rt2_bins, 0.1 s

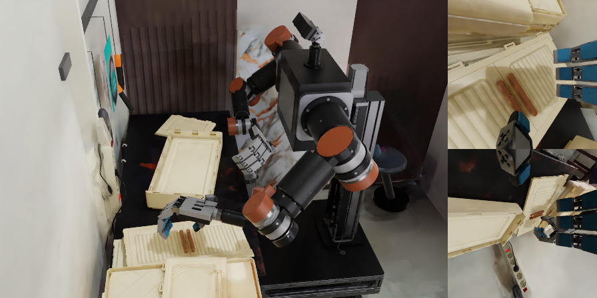R 245 19 163, 77 22 -60, -33 -67 -67, 68, tips -99 -55 142, -118 -139 144, -91 -155 141, -63 -171 138. L 506 287 102, 22 12 -97, 96 15 24, 69, tips -101 57 140, -116 141 143, -88 157 142, -56 165 137. Camera 501 1559 1322, -9 -82 -56, -99 11 0

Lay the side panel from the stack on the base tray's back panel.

0 128 128 128 128 128 128 128 128 128 128 128 128 128 128 128 128 128 128 128 128 128 127 128 128 128 130 128 128 128 128 128 128 128 128 128 128 128 128
